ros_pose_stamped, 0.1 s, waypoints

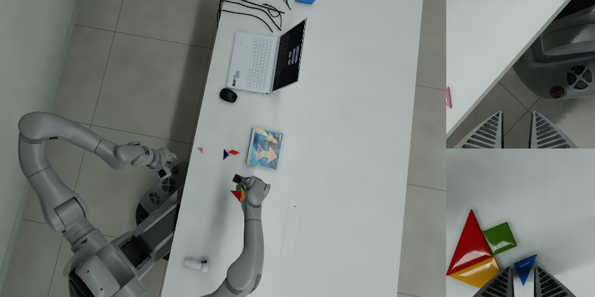R 555 -121 17, 0 0 -100, 92 39 0, 22. L 349 219 84, 18 -14 -97, -97 15 -20, 30. Camera 456 -37 1477, 9 10 -99, 76 -65 0
right_pose: {position: {x: 0.5546, y: -0.1210, z: 0.0174}, orientation: {x: -0.554, y: -0.833, z: -0.001, w: 0.003}}
right_gripper: {position: 0.0221}
left_pose: {position: {x: 0.3488, y: 0.2190, z: 0.0845}, orientation: {x: -0.643, y: 0.758, z: -0.110, w: 0.024}}
left_gripper: {position: 0.0304}

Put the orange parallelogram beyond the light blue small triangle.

right_pose: {position: {x: 0.5554, y: -0.1207, z: 0.0238}, orientation: {x: -0.553, y: -0.833, z: -0.002, w: 0.002}}
right_gripper: {position: 0.0213}
left_pose: {position: {x: 0.3490, y: 0.2194, z: 0.0847}, orientation: {x: -0.641, y: 0.760, z: -0.106, w: 0.022}}
left_gripper: {position: 0.0311}
